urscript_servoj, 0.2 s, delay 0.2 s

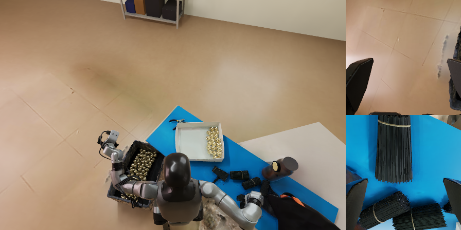R joints 78 -57 -49 -15 -112 -47 -24, -32 -386 81, 7 -3 -100, 34 94 0, 81. L joints -33 65 13 6 16 55 -50, 329 427 171, 68 35 -65, -18 -78 -60, 82. Camera -157 37 1233, 53 -2 -85, -3 -100 0
servoj([1.3537, -0.9945, -0.8636, -0.2687, -1.9511, -0.8222, -0.4201]) # right
rq_move(1) # right
servoj([-0.5745, 1.1393, 0.2285, 0.0978, 0.2831, 0.9566, -0.8735]) # left
rq_move(0) # left

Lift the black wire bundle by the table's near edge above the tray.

servoj([1.3763, -0.9946, -0.8729, -0.2423, -1.9521, -0.8270, -0.4206]) # right
